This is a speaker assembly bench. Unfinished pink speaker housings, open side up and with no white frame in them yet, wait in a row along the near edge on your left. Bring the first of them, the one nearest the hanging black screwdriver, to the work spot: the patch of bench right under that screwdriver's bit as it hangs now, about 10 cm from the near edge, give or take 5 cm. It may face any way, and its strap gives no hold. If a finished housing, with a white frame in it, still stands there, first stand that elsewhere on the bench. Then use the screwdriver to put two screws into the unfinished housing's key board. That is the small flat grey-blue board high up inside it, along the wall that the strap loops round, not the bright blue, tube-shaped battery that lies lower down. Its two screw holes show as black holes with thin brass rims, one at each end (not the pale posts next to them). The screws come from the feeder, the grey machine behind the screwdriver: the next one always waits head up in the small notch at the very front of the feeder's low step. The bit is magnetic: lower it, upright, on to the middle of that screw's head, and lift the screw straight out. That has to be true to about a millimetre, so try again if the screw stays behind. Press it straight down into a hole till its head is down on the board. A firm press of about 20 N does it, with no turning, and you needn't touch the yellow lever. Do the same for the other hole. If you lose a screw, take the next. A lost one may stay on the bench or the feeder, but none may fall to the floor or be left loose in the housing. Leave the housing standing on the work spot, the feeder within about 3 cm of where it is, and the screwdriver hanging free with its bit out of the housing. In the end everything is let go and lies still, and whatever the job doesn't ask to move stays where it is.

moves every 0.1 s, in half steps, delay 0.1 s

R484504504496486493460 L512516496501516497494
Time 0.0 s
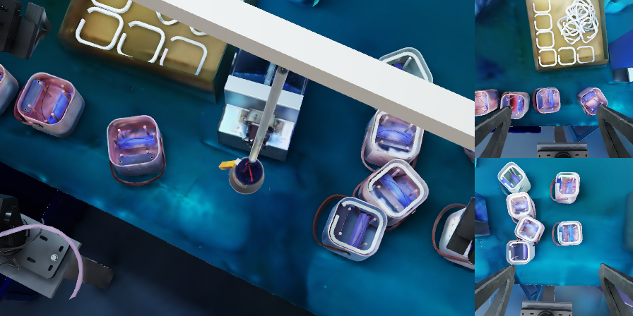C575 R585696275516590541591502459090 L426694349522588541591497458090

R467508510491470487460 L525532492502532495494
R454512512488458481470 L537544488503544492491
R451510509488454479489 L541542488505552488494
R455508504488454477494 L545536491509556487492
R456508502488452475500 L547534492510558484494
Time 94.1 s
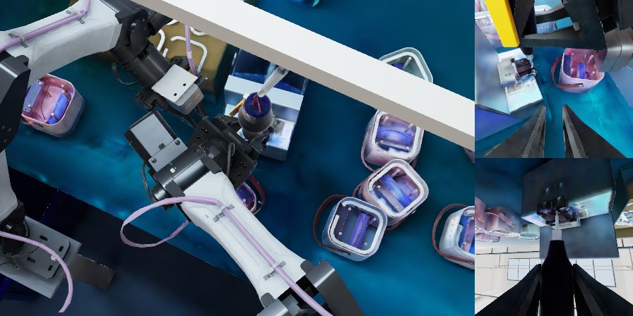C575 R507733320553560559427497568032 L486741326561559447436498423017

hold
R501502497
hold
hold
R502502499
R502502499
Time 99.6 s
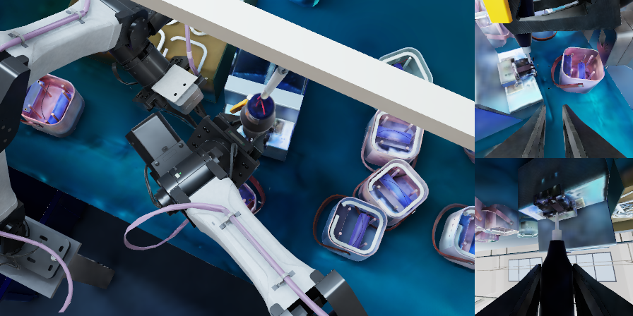C575 R507729320551559563427491568032 L486741326561559447436498423017

R504514496
R502514495
R502512495
R500508496
R501508497
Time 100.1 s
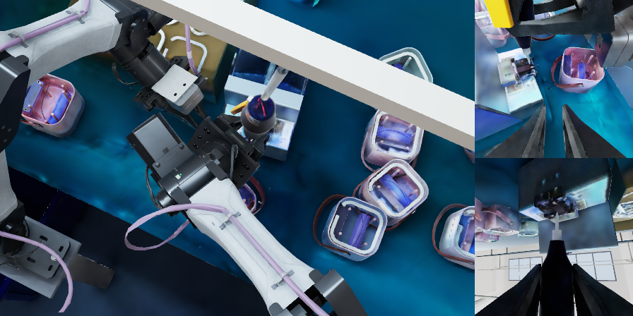C575 R508730320552558562427492568032 L486741326561559447436498423017

R499506498
R499506498
R497504499
R499504498
R499504498
R499504498
R497504499
R499504498
R499504498
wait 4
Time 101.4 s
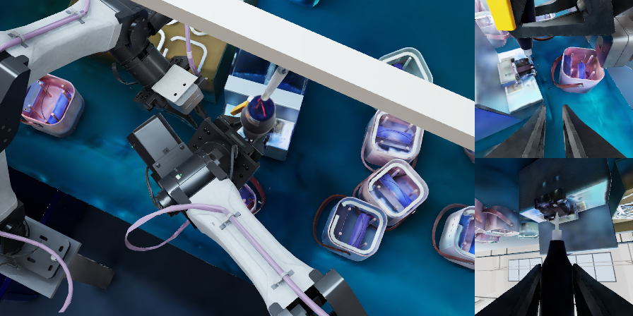C575 R507730319551559562427492568032 L486741326561559447436498423017

R502504499
R502504499
hold
hold
R500502500
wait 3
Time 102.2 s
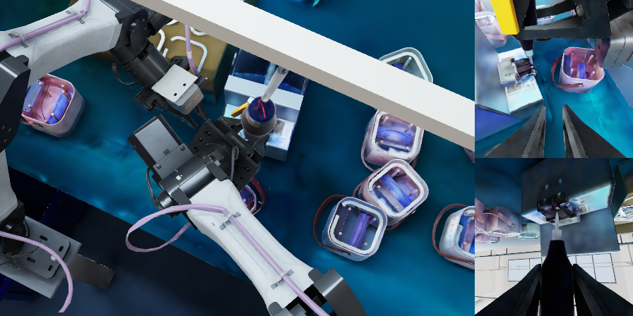C575 R508731319552559562427493568032 L486741326561559447436498423017

R501500502
hold
R500502500
hold
hold
hold
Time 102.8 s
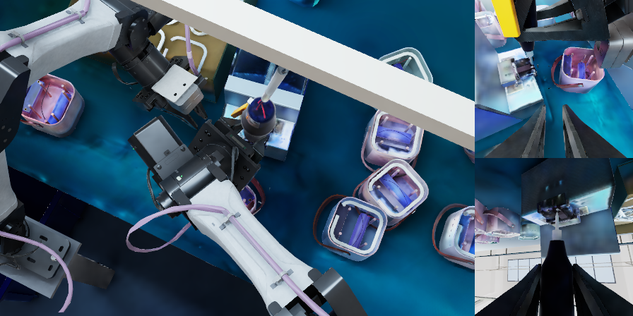C575 R508732319551559562427493568032 L486741326561559447436498423017

hold
hold
R501500502
hold
hold
hold
R501502502
hold
hold
hold
hold
hold
hold
R503502501
R503504501501502502490
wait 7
R500502500
R500504500
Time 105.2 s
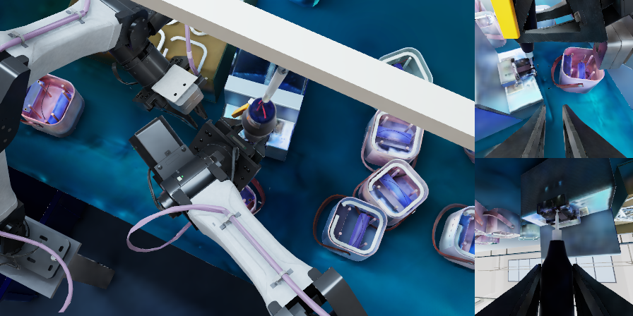C575 R508732319551559562427492568032 L486741326561559447436498423017

R500504500
R500504500
R500504500
R498504501
R498506501
R500506500
R500506500
R500506500
R497504499
